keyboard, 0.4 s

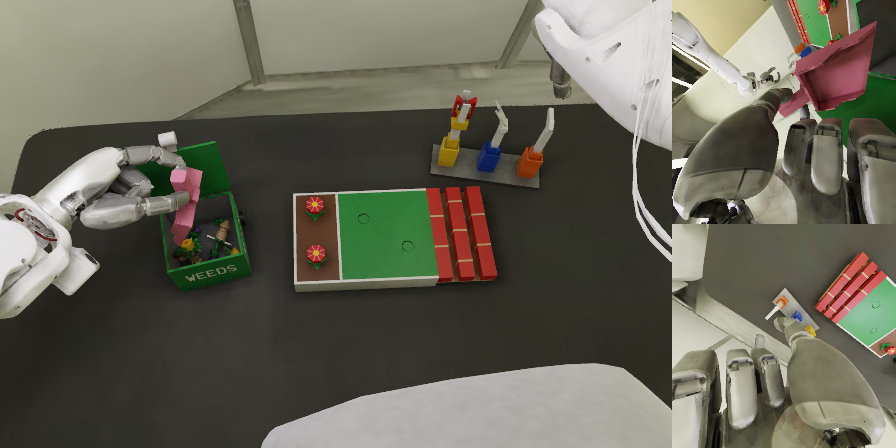R 320 538 495, 47 88 -10, -20 -1 -98, 27, tips -49 -72 197, -46 -107 197, -28 -73 100, -8 -77 94, 10 -85 84. L -193 548 328, 89 45 12, -22 18 96, 18, tips -47 79 192, -46 105 190, -28 77 99, -7 79 94, 11 86 83. Camera 766, 0 89 45, 100 0 0

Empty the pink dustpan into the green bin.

R> z2 L> a65 f33 s38 k2 e7 j24 x18
